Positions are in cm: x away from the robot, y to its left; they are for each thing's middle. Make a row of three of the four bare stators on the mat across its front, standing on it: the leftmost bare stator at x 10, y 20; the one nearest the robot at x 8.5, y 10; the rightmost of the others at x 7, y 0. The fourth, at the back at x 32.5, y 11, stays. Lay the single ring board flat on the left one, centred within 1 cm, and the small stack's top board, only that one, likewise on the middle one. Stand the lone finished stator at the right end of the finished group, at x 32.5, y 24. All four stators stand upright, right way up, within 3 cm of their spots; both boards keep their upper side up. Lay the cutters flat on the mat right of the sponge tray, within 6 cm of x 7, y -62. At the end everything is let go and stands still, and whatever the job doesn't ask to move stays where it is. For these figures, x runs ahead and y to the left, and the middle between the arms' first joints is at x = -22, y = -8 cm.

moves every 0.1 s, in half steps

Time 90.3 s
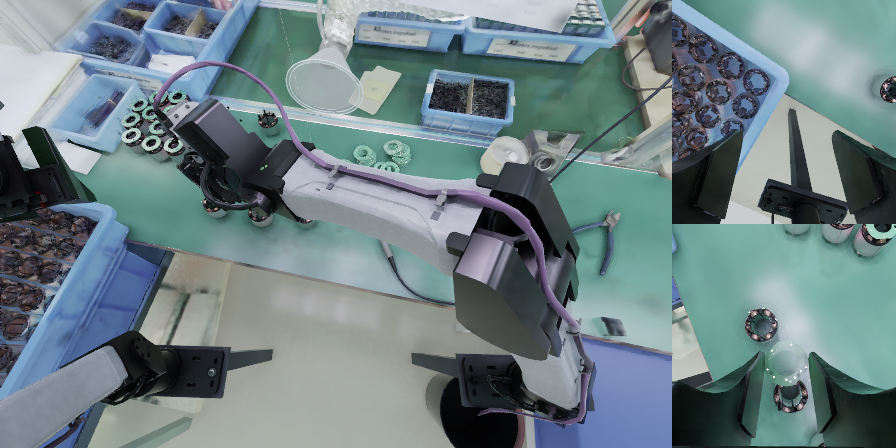C567 R444611320434557548559501581042 L389593301484585550595499532084

R459540483497486493490 L499504494491502496500
R469538482497486493490 L499504494491502496500
R469538482497488493490 L499506494491502496500
R470538483497488493490 L500506496491502496500
R466538486497488493490 L503506492492500497500
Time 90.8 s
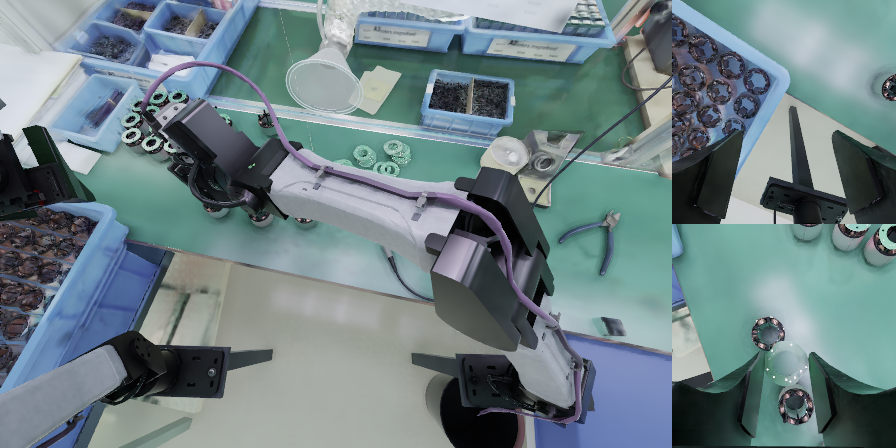C567 R440612320432558546557501582042 L389593301485587547595499531084

R468542484497488493490 L502502494
R471548482497488493490 L502502494
R474548481497490493490 L501500498
R479544482497490493490
R479538484498490496490
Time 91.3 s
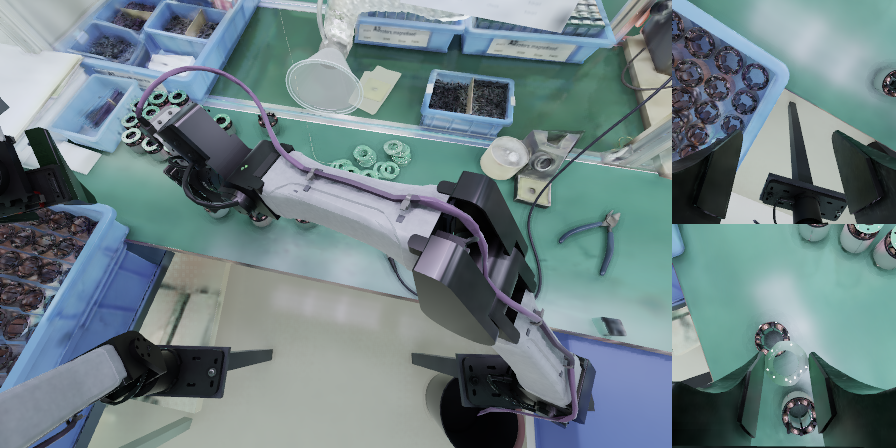C567 R437614320432559544555501583042 L389593300486588546595499531084

R484534485498492496490
R484532485498492496490
R484532485498492496490
R484532485498492496490
R485530486498492496490
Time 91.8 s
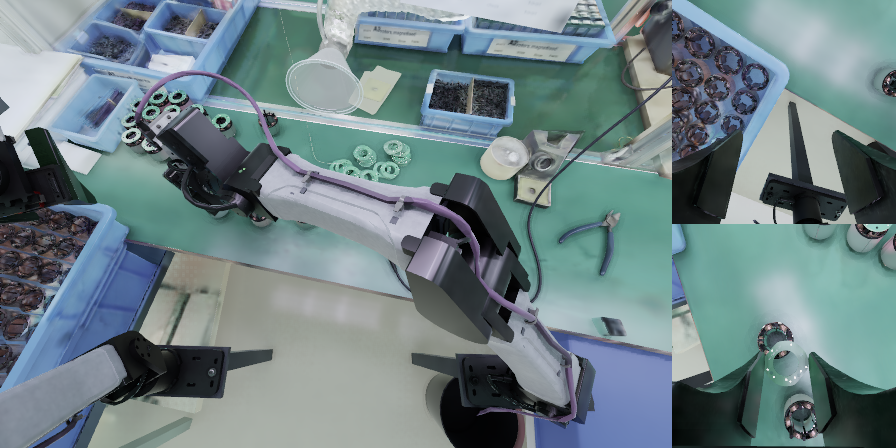C567 R436616319432560543554501584042 L389593300486588546595499531084

R492520490
R496506495
R499494502
R498492503
R501494503
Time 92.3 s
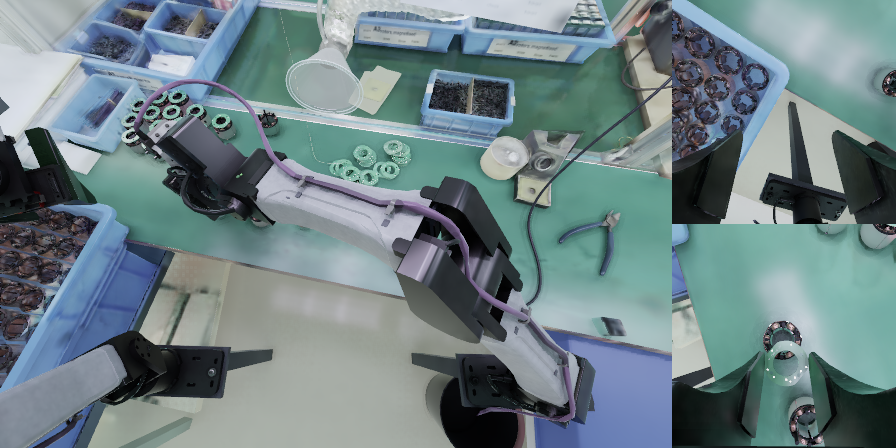C567 R435618318431560541552501586042 L389593300486588546595499531084

hold
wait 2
R495504504
R487508506
R478512508
R477518507
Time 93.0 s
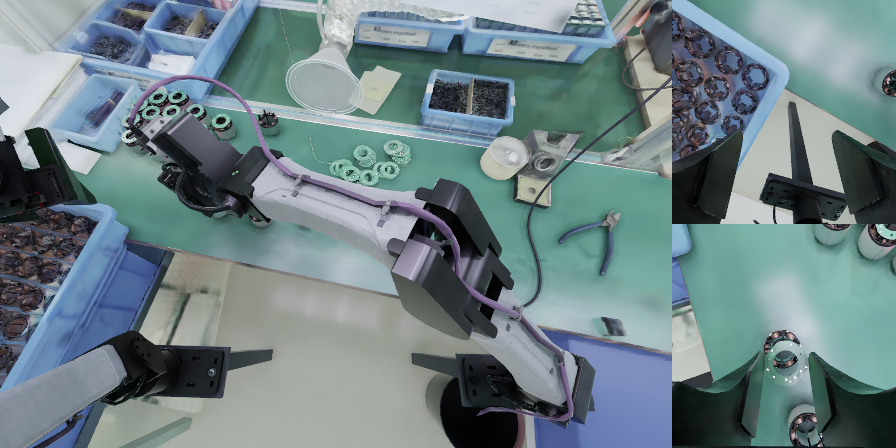C567 R432617320431559541552501586042 L389593300486588546595499531084

R487522501
R491524499
R492522497
R487518499
R489522498
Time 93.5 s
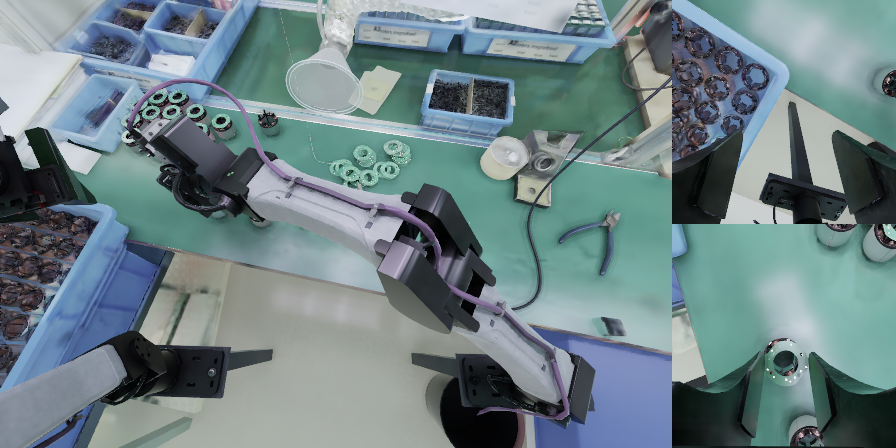C567 R430620321431560541551501586042 L389593300486588546595499531084

R493526496
R498526496
R497520498
R498518499
R498518499
R498518499
R497516498
R497516498
R498516499500502500514
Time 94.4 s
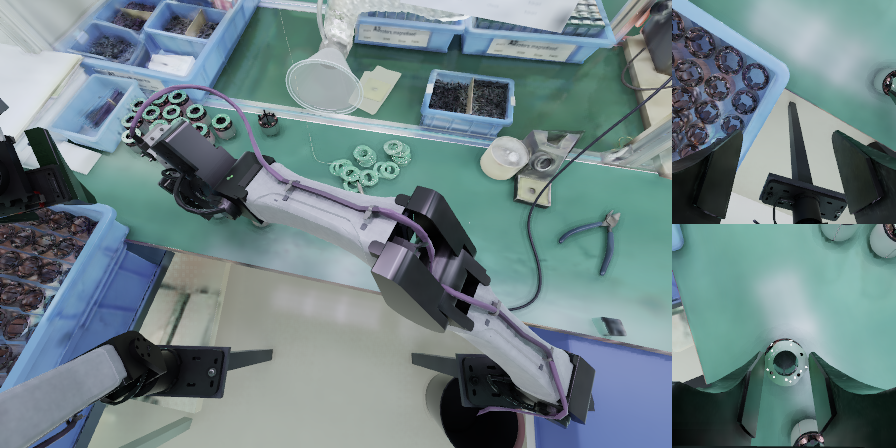C567 R430623320432561540551501586043 L389593300486588546595499531084

R498510499502502501512
R499502502502504501509
hold
hold
hold
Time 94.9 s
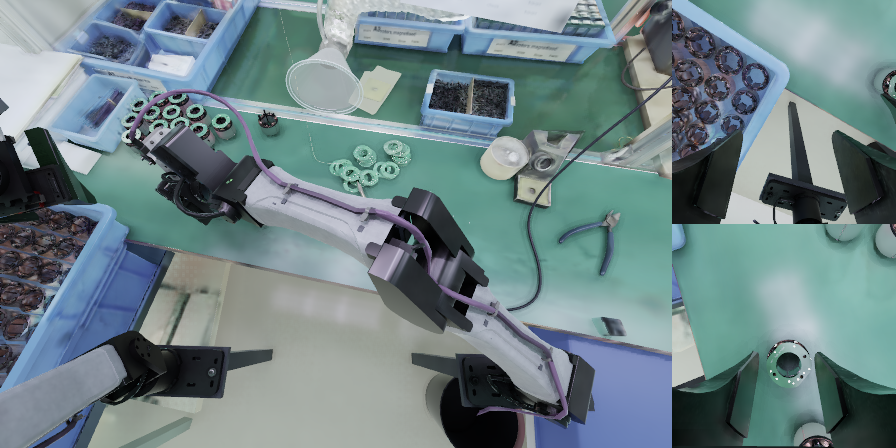C567 R429624319431560540551501586054 L389593300486588546595499531084

R503500502
hold
hold
hold
hold
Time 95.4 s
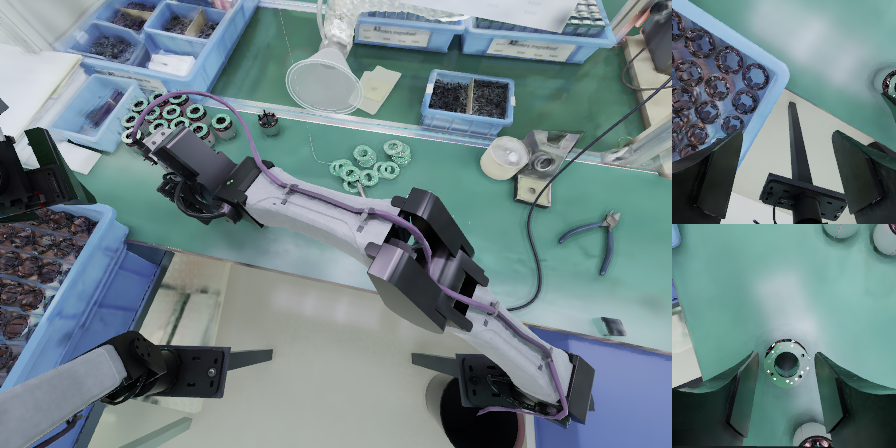C567 R430624320432560541552500585054 L389593300486588546595499531084

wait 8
R500484500
R500472500
R502448501
R503422502500502500500
R521406504500506500500
R543408504498510499500
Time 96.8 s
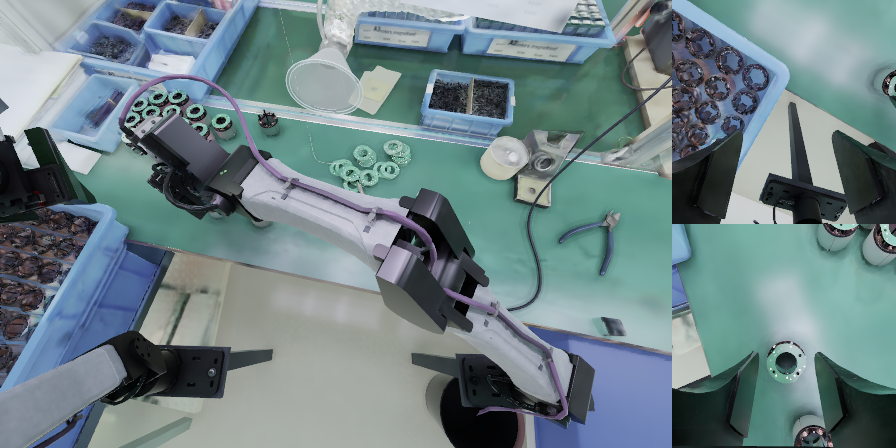C567 R430618320432561542553501585054 L389593300486588546595499531084

R575432501496514495500
R594434506496518495500
R600434512498518499500
R597434527502520504500
R595440530504520505500
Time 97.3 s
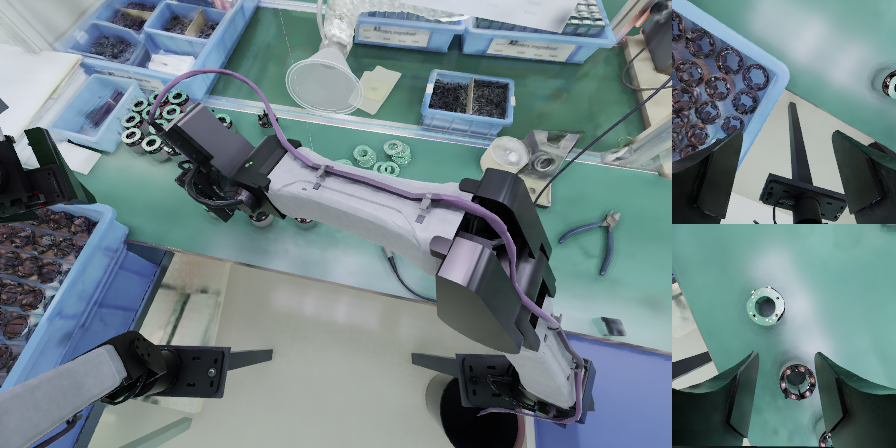C567 R447615317441568543560501580054 L389593300486588546595499531084

R590444529504520505500
R587446527506520506500
R586446525505520508500
R589448524505520508500
R588448526505520508500
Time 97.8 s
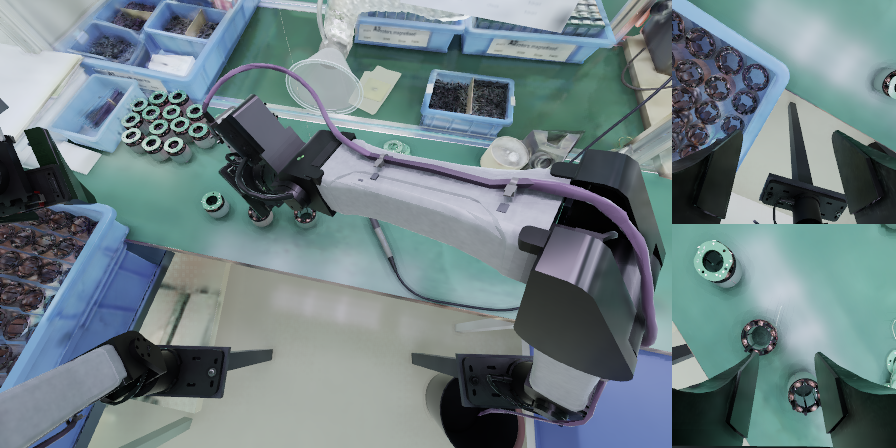C567 R466615318448571548568500573054 L389593300486588546595499531084

R588448526506518506500
R589452524504518505500
R589454521504518505500
R590458519504518505500
R592460519502518504500
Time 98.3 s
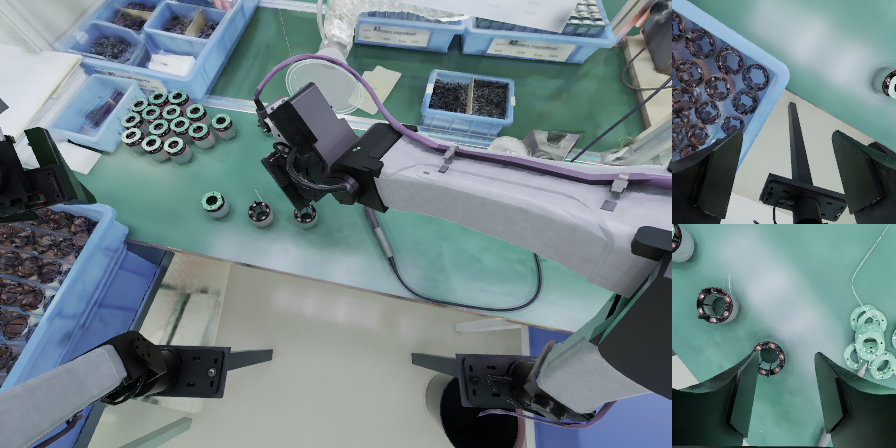C567 R483613320455573552575500566054 L389593300486588546595499531084

R594462517503518502500
R594464517503518502500
R594468513502518501500
R594470513502518501500
R595472511500516500500
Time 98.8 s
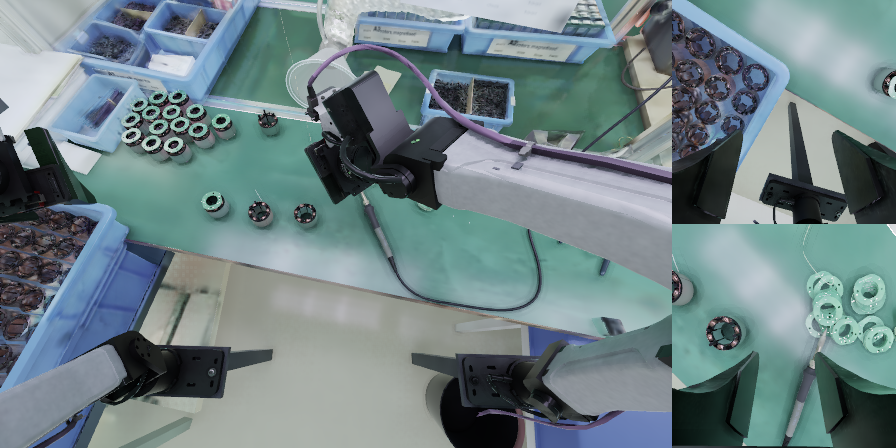C567 R501611322461573556582500557054 L389593300486588546595499531084

R599474509498516499500
R599476504498514499500
R601482498497512498500
R599486494494512498500
R597486493493510496500
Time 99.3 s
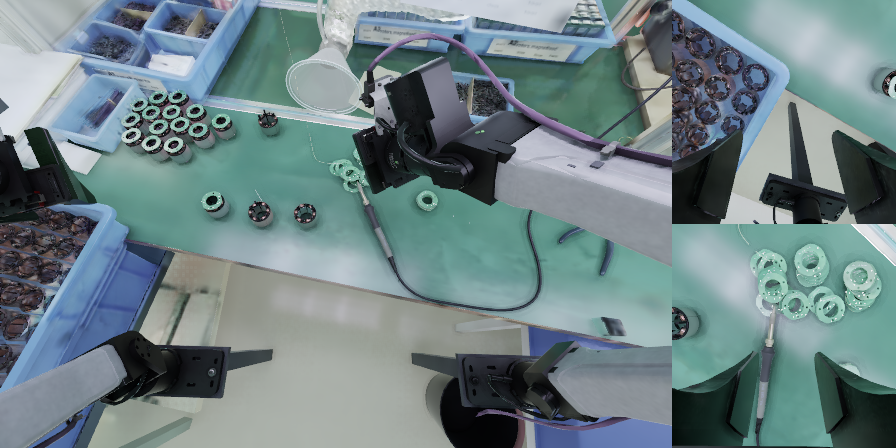C567 R520610325471574561590500544054 L389593300486588546595499531084

R594486491492508497500
R591494487492506497500
R590500486491504496500
R579512484491502496500
R569518485492502497500
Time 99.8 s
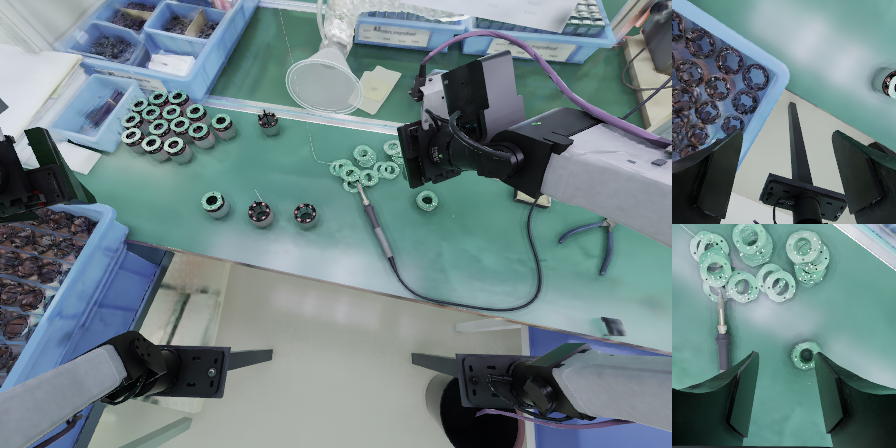C567 R538611326479577560594499533054 L389593300486588546595499531084

R551524483493500500500
R538522489494498501500
R523514498501498503500
R514512504
R509514504503496502500
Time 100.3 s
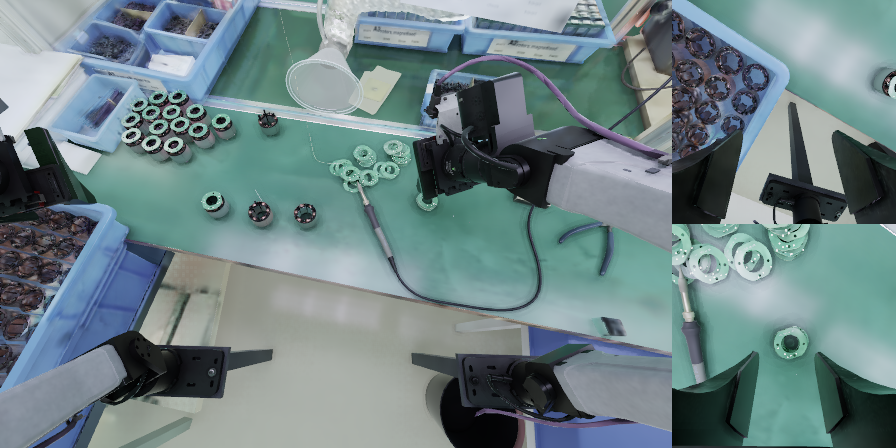C567 R545619323483580557596499530054 L389593300486588546595499531084

R508514505502498504500
R505506508
R503510507
R502514504499498502500
R503520502
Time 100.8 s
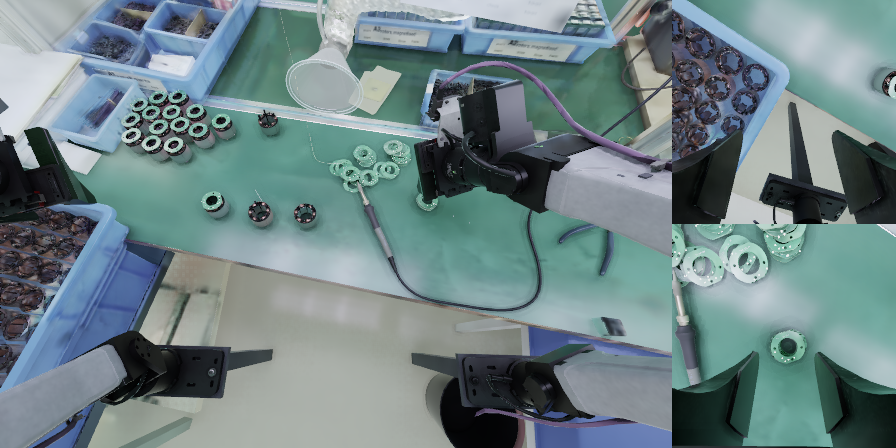C567 R546620324483579559596499529054 L389593300486588546595499531084

R504524500
R504528500
R504526500497500501500
R503518502
R503512502
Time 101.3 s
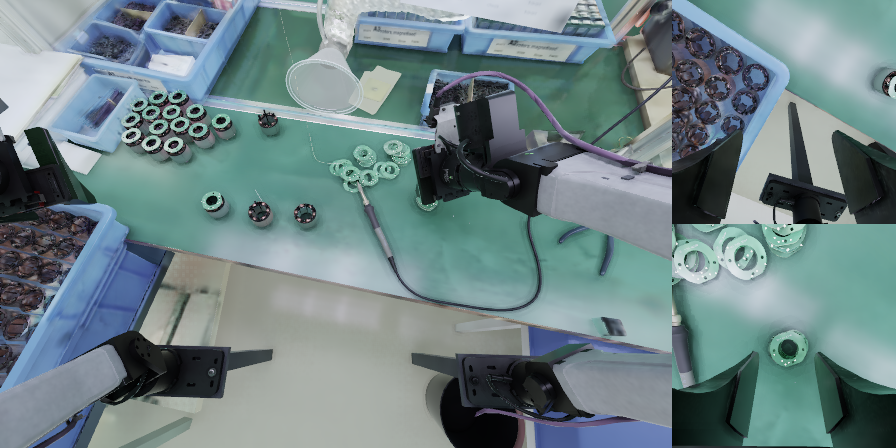C567 R546623324483579559596499529054 L389593300486588546595499531084

R503506502
R504508500
R503508499
R504508498
R506508499
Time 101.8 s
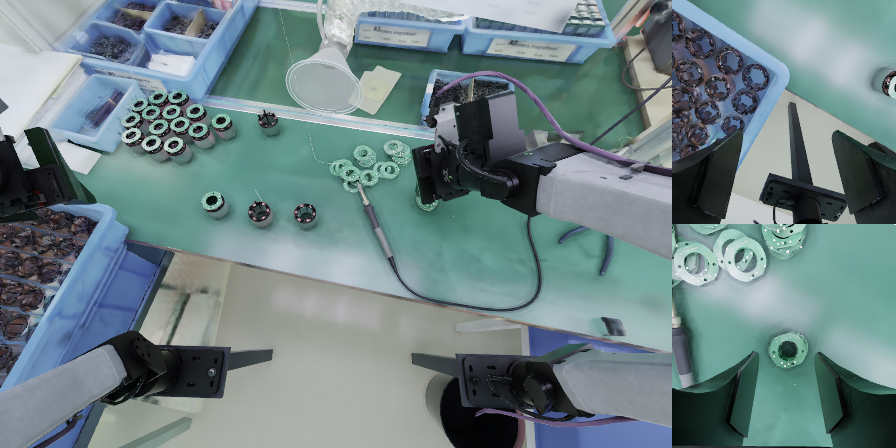C567 R546624324483579559596499529054 L389593300486588546595499531084

R504506500
R501504498
hold
hold
hold
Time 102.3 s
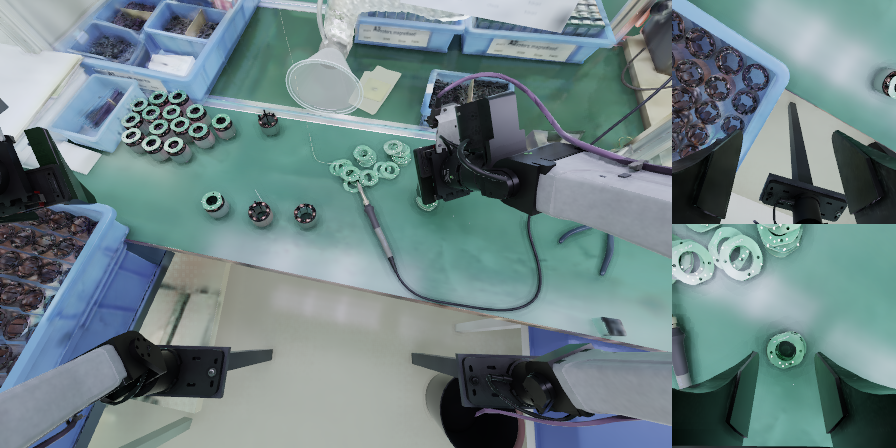C567 R546624324483579558596500528054 L389593300486588546595499531084

hold
hold
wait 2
R499508497
R499516497
R499524497
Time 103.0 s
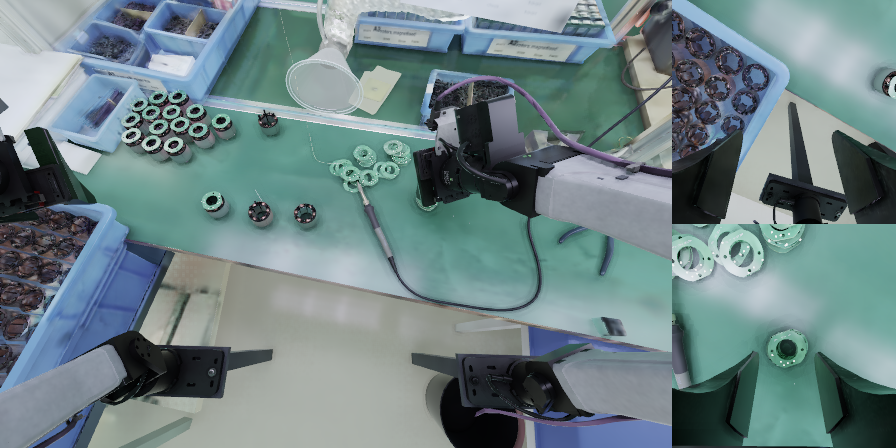C567 R547626323483580558596500528054 L389593300486588546595499531084

R497526501
R498518503
R496514507
R495510508
R496512507
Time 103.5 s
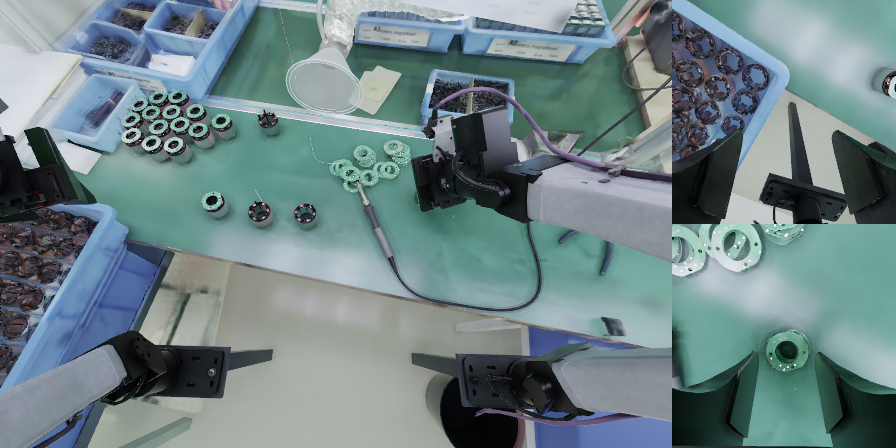C567 R547630323483580557596500528054 L389593300486588546595499531084

R497516505
R497516505
R497510505
R497504505
R496500507
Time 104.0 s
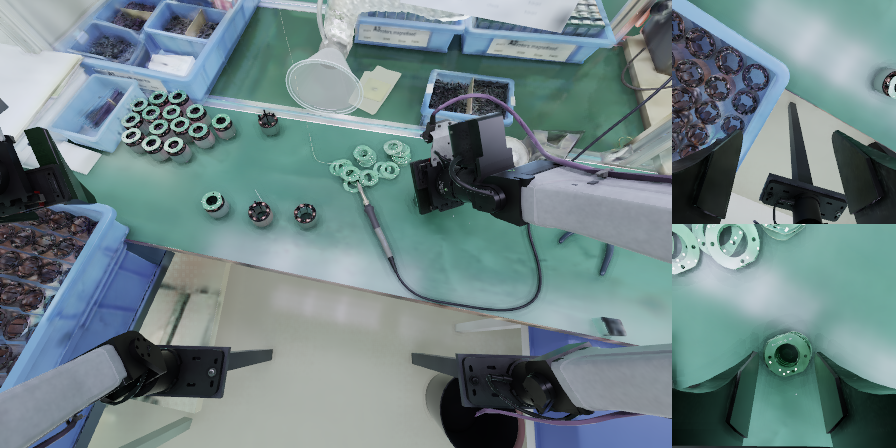C567 R547632323483580557596500528054 L389593300486588546595499531084

R497500505
R497500505
hold
hold
hold
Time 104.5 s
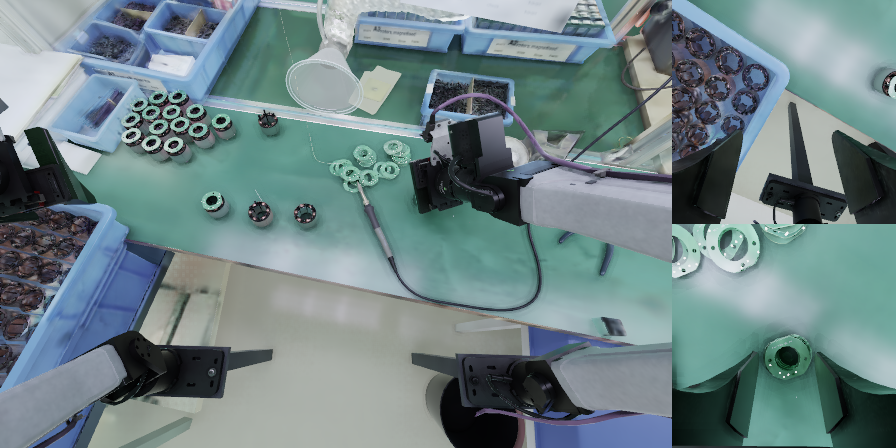C567 R546633323483580558596500528054 L389593300486588546595499531084

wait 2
R500486500
R500472500
R502472501
R502472501
R500470504
R497468508
R499474509
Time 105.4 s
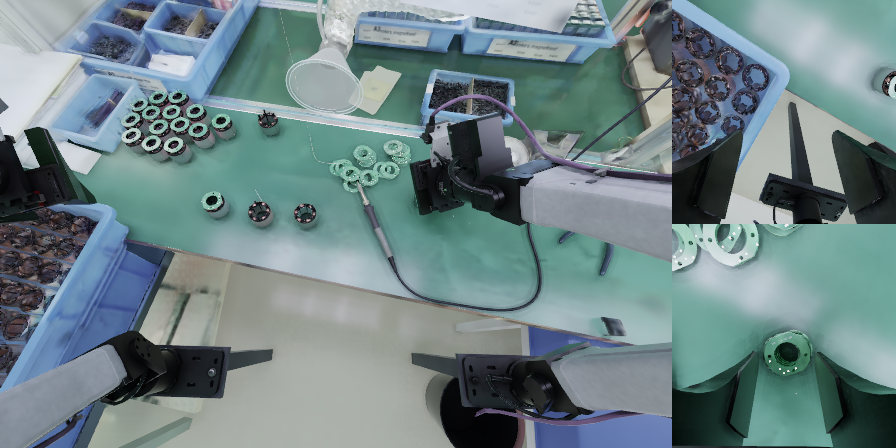C567 R547633322483581556596500528054 L389593300486588546595499531084

R499480509
R498488506
R497498505
R498504506
R500504504
R500502504
R500504504
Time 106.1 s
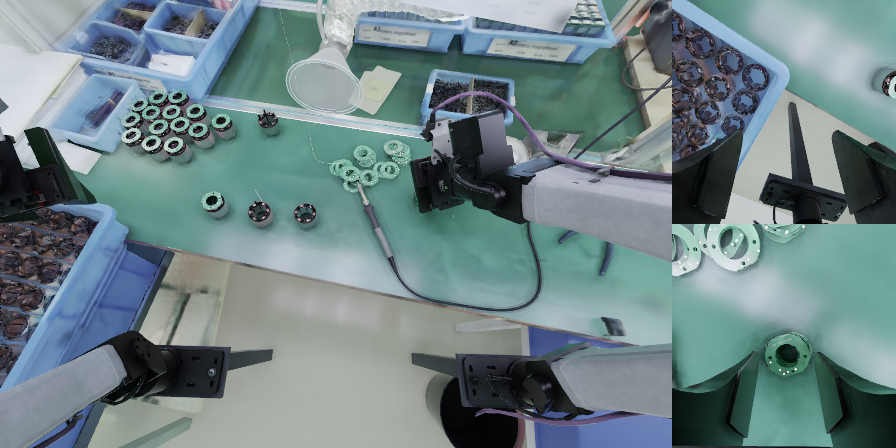C567 R547632323483580557596500528054 L389593300486588546595499531084

R501504503
R501504503
R501504503
R499504502
R501506498
R502508497
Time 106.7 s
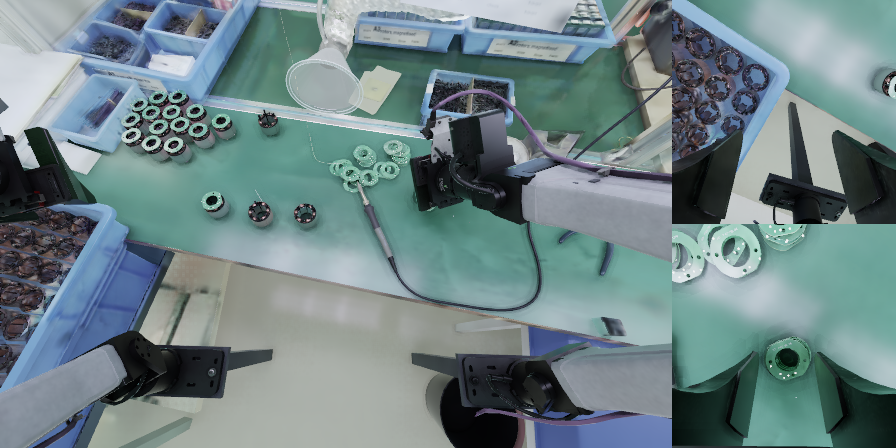C567 R546631324482579559596500528054 L389593300486588546595499531084

R503508495
R503508495
R502506497
R501504498
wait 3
R500504500
hold
hold
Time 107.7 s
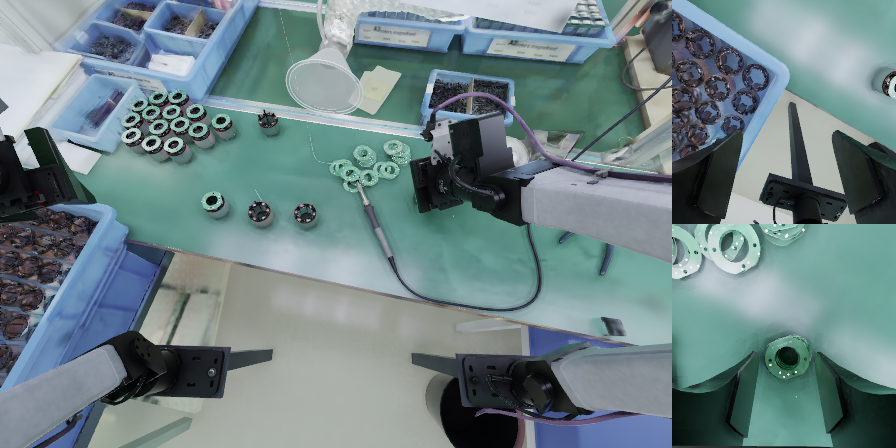C567 R546632324483579558596500528054 L389593300486588546595499531084

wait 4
R500486500
R500472500
R500474500
R500474500
R498472503
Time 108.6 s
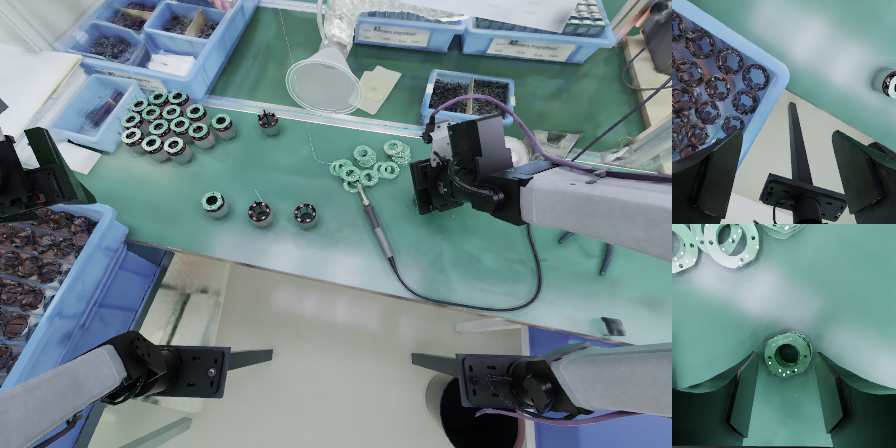C567 R547633323483580557596500528054 L389593300486588546595499531084

R498470506
R498476506
R497482508
R496484507
R497488508
R497494508
R497494508
R497494508
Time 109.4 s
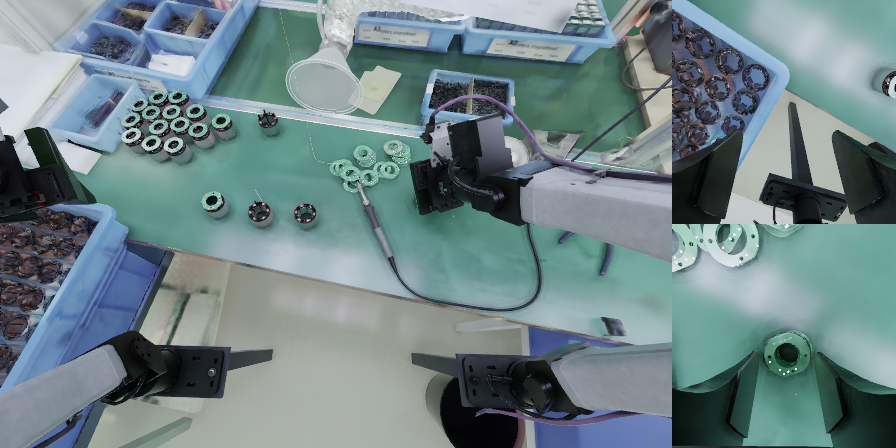C567 R547633323483581557596500529054 L389593300486588546595499531084

R497494508
R497496508
R496496507
R498496506
R498496506
R498498503
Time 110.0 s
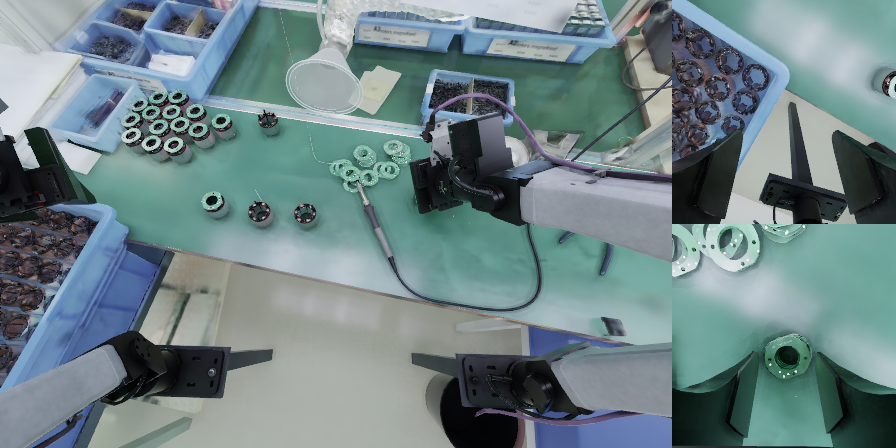C567 R546633323483580558596500529054 L389593300486588546595499531084

hold
hold
hold
hold
R501500498500500500480
